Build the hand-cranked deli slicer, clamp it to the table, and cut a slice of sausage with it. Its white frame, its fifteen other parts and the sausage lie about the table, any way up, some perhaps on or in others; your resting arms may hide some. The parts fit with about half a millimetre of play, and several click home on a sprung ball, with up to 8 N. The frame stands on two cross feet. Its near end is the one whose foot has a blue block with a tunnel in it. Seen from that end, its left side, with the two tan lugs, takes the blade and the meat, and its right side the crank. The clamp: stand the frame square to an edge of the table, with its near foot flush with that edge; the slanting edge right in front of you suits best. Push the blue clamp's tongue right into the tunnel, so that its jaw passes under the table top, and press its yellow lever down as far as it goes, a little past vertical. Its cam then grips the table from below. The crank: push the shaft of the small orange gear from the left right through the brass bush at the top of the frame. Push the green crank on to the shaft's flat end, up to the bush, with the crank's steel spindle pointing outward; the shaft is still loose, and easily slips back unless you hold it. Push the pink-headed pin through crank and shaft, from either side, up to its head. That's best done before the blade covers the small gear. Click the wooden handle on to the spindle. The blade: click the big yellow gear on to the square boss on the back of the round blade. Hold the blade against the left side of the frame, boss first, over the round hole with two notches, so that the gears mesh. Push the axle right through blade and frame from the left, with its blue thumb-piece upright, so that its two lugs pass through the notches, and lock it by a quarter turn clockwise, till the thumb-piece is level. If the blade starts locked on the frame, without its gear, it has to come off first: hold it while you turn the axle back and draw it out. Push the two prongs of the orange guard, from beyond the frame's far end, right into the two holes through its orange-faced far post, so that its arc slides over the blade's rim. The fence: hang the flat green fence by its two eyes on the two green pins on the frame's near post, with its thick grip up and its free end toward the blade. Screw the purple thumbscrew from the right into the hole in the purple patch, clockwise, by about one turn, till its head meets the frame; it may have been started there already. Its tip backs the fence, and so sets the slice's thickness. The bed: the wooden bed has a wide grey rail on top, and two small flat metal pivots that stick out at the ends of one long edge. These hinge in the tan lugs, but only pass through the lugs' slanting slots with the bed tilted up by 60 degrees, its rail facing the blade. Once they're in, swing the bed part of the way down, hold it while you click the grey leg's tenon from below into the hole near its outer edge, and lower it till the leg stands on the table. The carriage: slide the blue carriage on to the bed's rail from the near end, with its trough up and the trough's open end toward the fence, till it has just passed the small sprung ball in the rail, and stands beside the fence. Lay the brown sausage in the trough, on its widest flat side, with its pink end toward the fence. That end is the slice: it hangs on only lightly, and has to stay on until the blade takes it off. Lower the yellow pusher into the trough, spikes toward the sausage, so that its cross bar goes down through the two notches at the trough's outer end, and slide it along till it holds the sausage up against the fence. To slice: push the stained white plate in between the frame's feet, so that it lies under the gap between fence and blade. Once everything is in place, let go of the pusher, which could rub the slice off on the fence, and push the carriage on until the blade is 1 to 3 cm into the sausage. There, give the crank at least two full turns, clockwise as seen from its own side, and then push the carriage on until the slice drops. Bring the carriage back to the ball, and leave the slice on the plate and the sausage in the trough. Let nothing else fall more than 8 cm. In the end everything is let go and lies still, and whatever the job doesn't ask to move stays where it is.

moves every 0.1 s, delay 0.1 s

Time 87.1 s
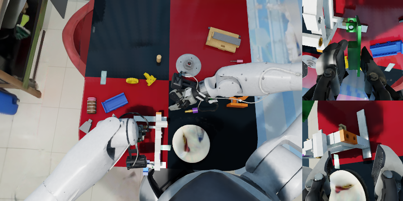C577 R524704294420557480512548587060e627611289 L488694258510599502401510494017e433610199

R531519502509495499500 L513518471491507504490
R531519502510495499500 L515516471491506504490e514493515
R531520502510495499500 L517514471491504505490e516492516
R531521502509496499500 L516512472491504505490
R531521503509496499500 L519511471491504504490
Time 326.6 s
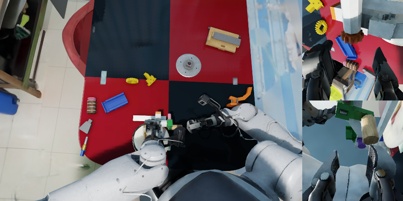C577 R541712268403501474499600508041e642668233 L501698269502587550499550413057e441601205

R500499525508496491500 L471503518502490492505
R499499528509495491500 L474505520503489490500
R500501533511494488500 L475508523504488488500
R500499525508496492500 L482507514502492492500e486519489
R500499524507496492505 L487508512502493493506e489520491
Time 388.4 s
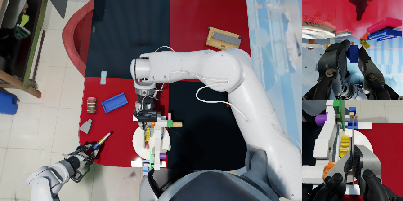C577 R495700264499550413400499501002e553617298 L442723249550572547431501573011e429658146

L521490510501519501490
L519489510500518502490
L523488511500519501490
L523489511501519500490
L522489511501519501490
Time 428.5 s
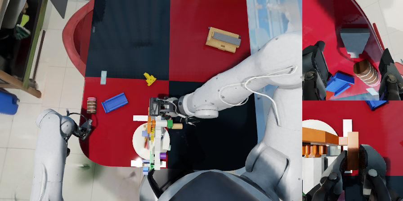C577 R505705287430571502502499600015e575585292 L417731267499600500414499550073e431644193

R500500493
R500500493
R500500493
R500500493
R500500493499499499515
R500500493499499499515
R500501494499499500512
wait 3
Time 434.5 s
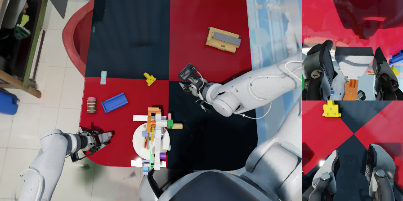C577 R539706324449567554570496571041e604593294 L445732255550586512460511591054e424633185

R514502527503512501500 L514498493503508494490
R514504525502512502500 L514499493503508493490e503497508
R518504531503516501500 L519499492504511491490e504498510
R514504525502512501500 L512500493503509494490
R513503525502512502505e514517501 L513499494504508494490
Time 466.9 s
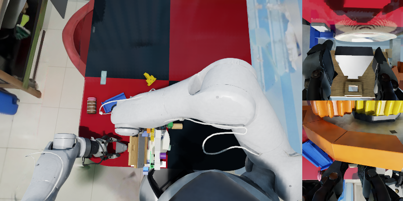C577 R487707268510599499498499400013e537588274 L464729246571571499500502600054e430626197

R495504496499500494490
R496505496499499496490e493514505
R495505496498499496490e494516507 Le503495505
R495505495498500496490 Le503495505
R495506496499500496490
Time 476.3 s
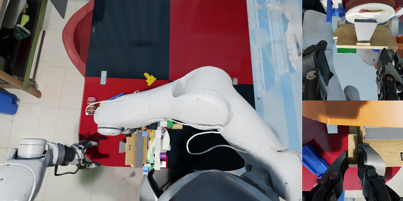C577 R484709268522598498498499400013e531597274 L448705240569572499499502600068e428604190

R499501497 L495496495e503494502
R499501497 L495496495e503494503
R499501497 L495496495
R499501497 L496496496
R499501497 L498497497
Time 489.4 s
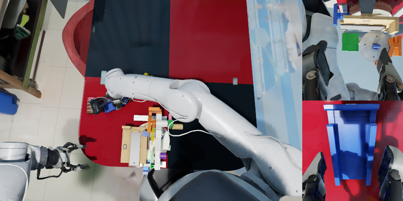C577 R454741303477597489456500590079e530637282 L435703237569572499499502600068e428607191

R500506498
R500503498
R500502499
R501502499
R501502499
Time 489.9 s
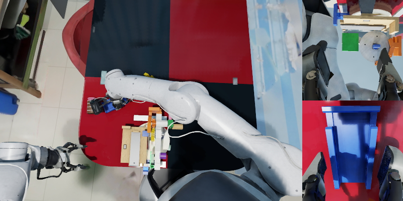C577 R454742303477597489456500590079e530639281 L435703237569572499499502600068e428607191

R501502499
R501502499
R501502498
R501502498
R501502498
R501502498
R501502499
R501502499
hold
R501501499500500500460
R501501499500500500460
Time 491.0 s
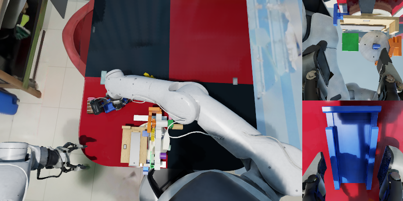C577 R454742302477597488455500590066e530639281 L435703237569572499499502600068e428607191

R501500501500500500460
R501500501500500500460
R501500501500500500460
R501500501500500499460
hold
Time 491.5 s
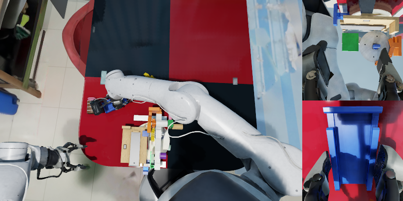C577 R454742302477597488455500589065e530639281 L435703237569572499499502600068e428607191

hold
hold
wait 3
R501478498
R501455495499501499490
R502444485498503493490
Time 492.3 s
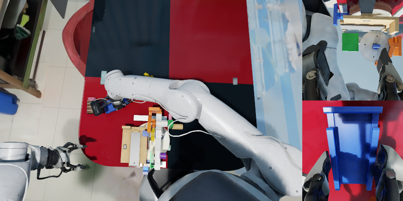C577 R455738301479597488456502590065e530635282 L435703237569572499499502600068e428607191

R506449473497504487490
R506458459496504487490
R505463455497505489490
R506473459497504493490
R505481463497504496490
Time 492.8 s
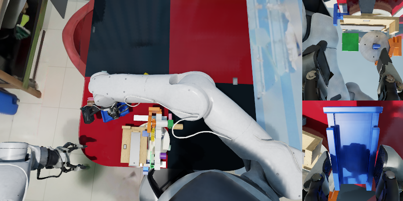C577 R459716282498598482467516593065e530617281 L435703237569572499499502600068e428607191

R507485466497504497490
R503489479e505493503
R504491479499502500490e506493505
R506492472498505500490
R508490463497505499490
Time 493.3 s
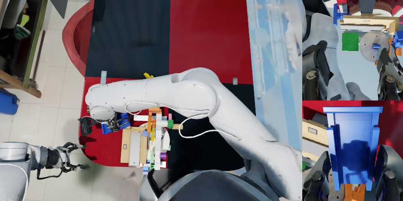C577 R462711268500598479474520594065e531611281 L435703237569572499499502600068e428607191

R504491478
R505493479500502501490
R506494472500504502490
R509493463499503502490
R506495478
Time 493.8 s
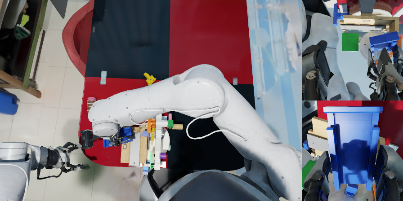C577 R466709253497597478481521596065e533605281 L435703237569572499499502600068e428607191

R507496478500502503490
R508497472501505505490
R512496464501503504490
R508497478
R507498477500501503490e502500502
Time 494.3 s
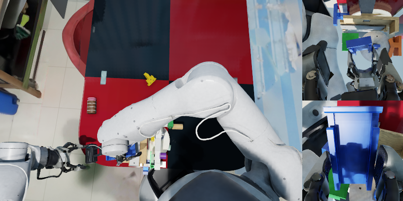C577 R469708242491597479485520597065e534601280 L435703237569572499499502600068e428607191

R508500471501504505490e502501502
R512500462501503505490
R509500475
R508506476502502502490
R508512474504505504490
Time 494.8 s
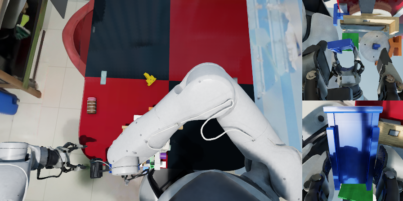C577 R472709230482597484492515599065e533602279 L435703237569572499499502600068e428607191

R514516463504503504490
R510510476
R508513480502500501490e490517495
R504516484504503502490e487520493
R508518479503502501490
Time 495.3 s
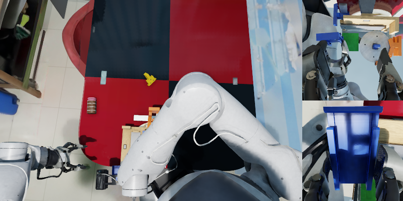C577 R476716219476597492497507600065e528608276 L435703237569572499499502600068e428607191

R507514482503501501490
R506511486503501501490
R504508489
R503507496501500500490
R502506503501501501490e497496494
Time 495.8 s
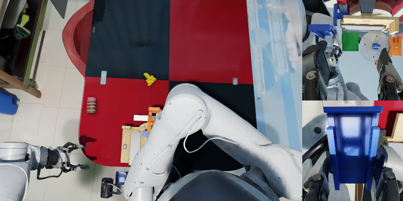C577 R478721213475597497499503600065e523614272 L435703237569572499499502600068e428607191

R502505505e498494494
R501504506503500501490
R501504505
R502504504502501500490
R502504504
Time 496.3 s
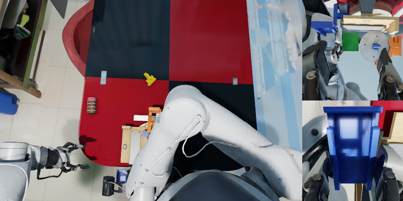C577 R479724215474596500501500600065e522614271 L435703237569572499499502600068e428607191

R501502502
Re499495497
Re499495497
R499499502
hold
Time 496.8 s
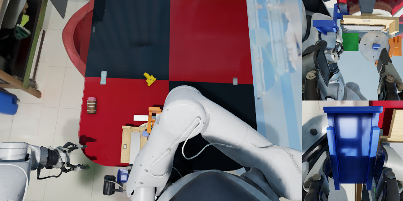C577 R479724216474597500501500600065e522613270 L435703237569572499499502600068e428607191

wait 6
R500501503
R501501505
R500501505
R500500505
R500500506
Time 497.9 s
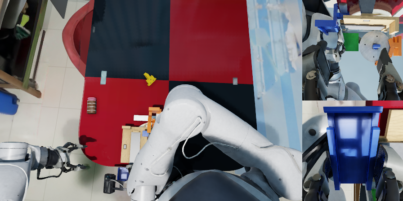C577 R479725217474596500501500600065e523612271 L435703237569572499499502600068e428607191

R500500505
R500500504e500493497
R500500505e500493497
R500500507
R500500508
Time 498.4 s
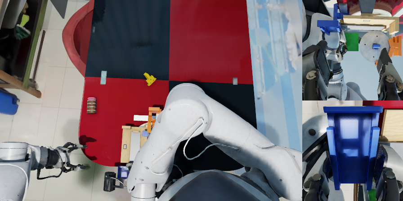C577 R479725219474596500501500600065e523610271 L435703237569572499499502600068e428607191

R500500507
R500500506
R500500506
R500500506
R500500507
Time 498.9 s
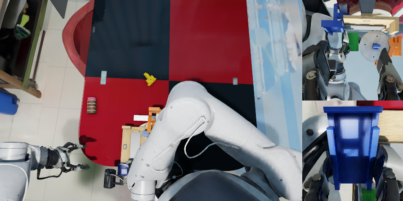C577 R479724222474596500500501600065e524609272 L435703237569572499499502600068e428607191

R500501509
R500501509
R501501508
R501500507
R501500508
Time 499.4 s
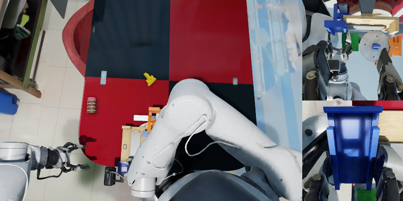C577 R479725225473596500501500600065e525609273 L435703237569572499499502600068e428607191

R500501506
R500501506
R500500507
R501500509
R501501506
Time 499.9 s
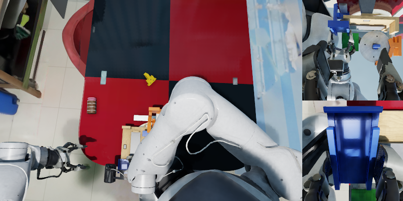C577 R480724227474596500500500600065e526608274 L435703237569572499499502600068e428607191

R500501506
R500501507
R501500509
R501500507
R500501506
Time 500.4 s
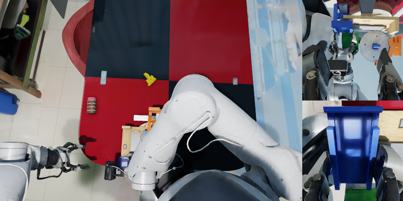C577 R480724229473596500501500600065e527607275 L435703237569572499499502600068e428607191

R500501507
R501501509
R501501507
R500500500
R500500500
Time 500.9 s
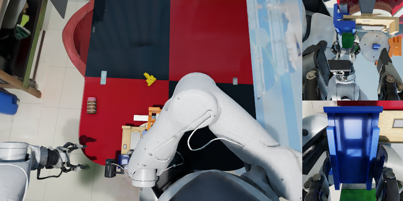C577 R480725231473596500501500600065e528607275 L435703237569572499499502600068e428607191

hold
hold
R500500501
R500499503
R500500507
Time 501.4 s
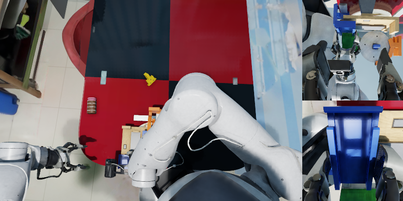C577 R480724231474596500500500600065e528606276 L435703237569572499499502600068e428607191

R500500510
R500500512
R500500515
R501500518e507501509
R501501520502502500490e507501509
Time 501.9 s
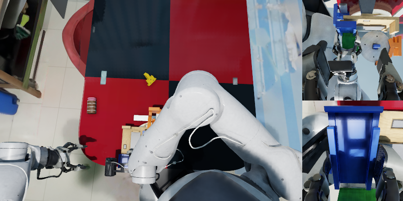C577 R480724233473596498499502600065e529606277 L435703237569572499499502600068e428607191

R500501514
R500501509
R501501511
R501501513
R501501515
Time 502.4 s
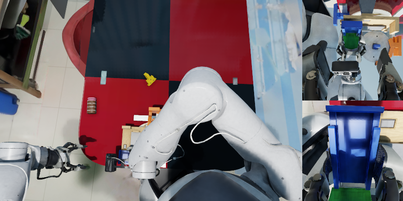C577 R480724236473596498500502600064e531606279 L435703237569572499499502600068e428607191

R500501511
R500501509
R500501507
R500501507
R500501507
R500501507
R500501507
R500501507
R500500507503502499490
R500500508504503499490
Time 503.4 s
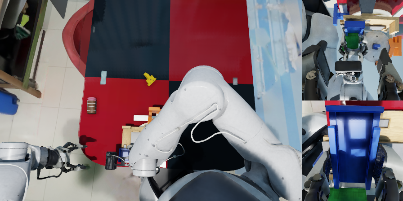C577 R480724238474596499500501600064e531605279 L435703237569572499499502600068e428607191

R500500509503503499490
R500500510
R500500511
R500500512
R500501512
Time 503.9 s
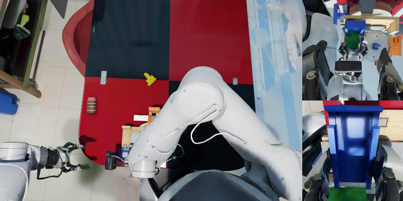C577 R480724238474597500501500600064e531605279 L435703237569572499499502600068e428607191

R500501511
R500501510
R500501510
R500501510
R500500510
R500500509
R500501509
R499501508
R499502506
R499502506
R499502507
R499501507
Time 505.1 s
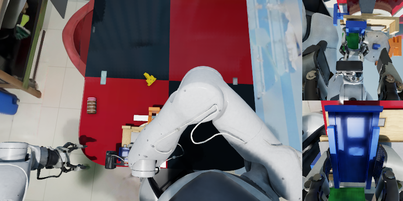C577 R480724239474597500501500600064e531605279 L435703237569572499499502600068e428607191

R499501507
R499502507
R499502506
R499501507
R499501507
R499502507502501500515
R499502507502501500515
R499501506501501500512
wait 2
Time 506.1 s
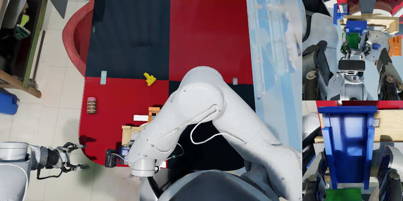C577 R480724240475597502502498600077e532604279 L435703237569572499499502600068e428606191

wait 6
R502486501 L499502505503504503500
R504471502501501500500 L498504510505507505500
R503462504 L499504514506508506500
R502475503 L499503509504505504500
R494483514501502498500 L499504509505506505500
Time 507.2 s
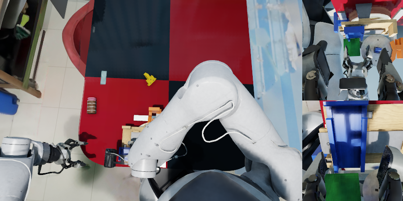C577 R481714242474597503503498600077e536597279 L435704241564577498509495600068e430606193

R490485523502504495500 L497506513507509507500
R485484527503504497500 L500503513506508506500
R492493529502505498494 L499503512506507505500e500502501
R498500535501507499494 L498504512506508506500e500502500
R501502539500509499500 L499505513506508505500
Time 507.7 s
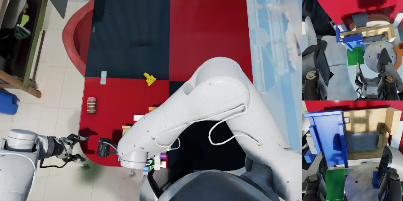C577 R478709254481598506511496599072e539593279 L433707247554584498524486596068e431606195

R501501527500506499500 L500503509504505503500
R502503526500506499500 L499504509504505504500
R503504531500507499500 L498505511506508506500
R503505539500509499500 L500505513506509506500
R502503526500506499500e508507511 L500502508504505504500
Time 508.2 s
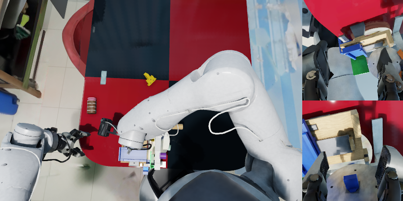C577 R479710268483598508522496598072e542594283 L432709252547588500536481591068e432606197

R503504525500506499500e508508511 L499502509504505504500
R504505529499508499500 L498504511506507505500
R504506537499509499500 L499504513506508506500
R503505526499506499500 L500503508504506504500
R505506525499505498500 L500502509504506504500
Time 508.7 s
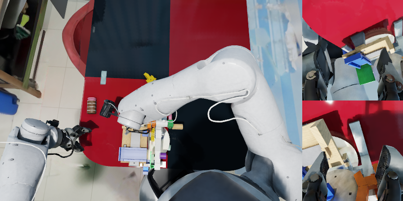C577 R480712284486599509534496594072e546597288 L431711257539592503548477584068e433606199

R506508530498506498500 L499504511505507505500
R507509537498509498500 L500504513506508506500
R505507525499506498500 L500503508504505504500e499502499
R506507524499505498493 L500503509505506504500e499502499
R508509529498506498493 L499505513507508505500
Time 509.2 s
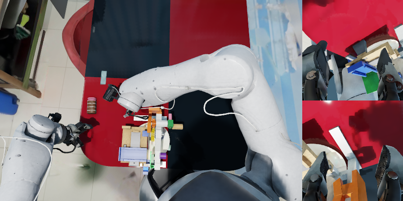C577 R482715297490599507542498591070e548601291 L430713262532595507559475577068e434605200

R509509532498507498500 L500505512506509505500
R509509531499507498500 L500505511505508505500
R510509532499508499500 L500506511506508506500
R512510535498508499500e508517510 L500506512506508506500
R509507524499505499500 L500503507503505504500
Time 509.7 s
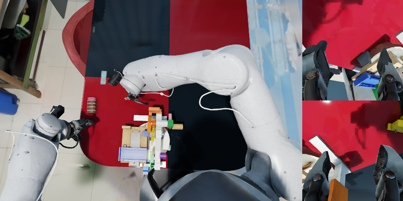C577 R487719314494600505554499584065e550607294 L429716269522596515573474562068e436606202

R509507523499506500500 L499503508504505504500
R511507527499507500500 L498505510505507505500
R515508535499508499500 L499506511505508506500
R510506522499505499500 L500505507504506504500
R509506523499506500495 L500504506504506504500e498503499
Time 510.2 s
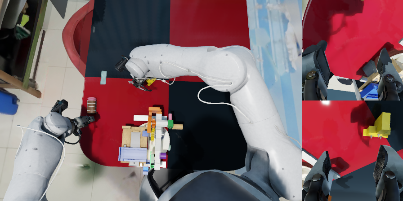C577 R492722327495600504562500579065e552613297 L428717274516597520582475552068e437606203

R511507527499507500495 L498505509505507505500
R515509535500509499500 L500505512506507505500
R510507523499506499500 L500504508504505504500
R505504509 L500506510505508505500
L498508515508511508500
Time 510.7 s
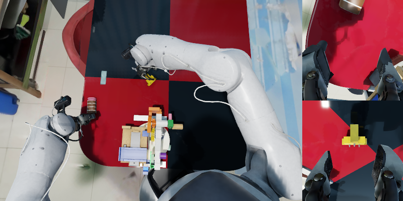C577 R496724338496600503569500572061e553618299 L427719279511596527589479540068e437607204

L498510517509512510500
L498510517509513510500
L499509515508512508500
L498508512506509507500
L497506510505507506500
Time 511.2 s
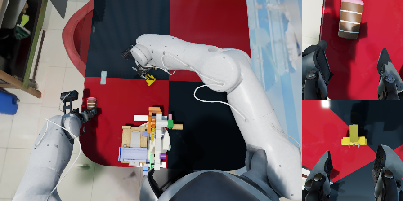C577 R496725338496600503569501572061e553618299 L426723288502591542598490516068e439610207

L499504506503505503500e498507499
L499503505502504502500e497506498
L499502506503503503500
L500502506503504503500
L500504505503504502500
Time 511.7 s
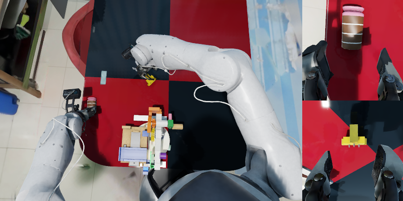C577 R496725338496600503569501572061e553618299 L425724292500588547600496508068e440612208

L499504505503503503500
L499504504502503503500
L500503504502503502500
L499502501
hold
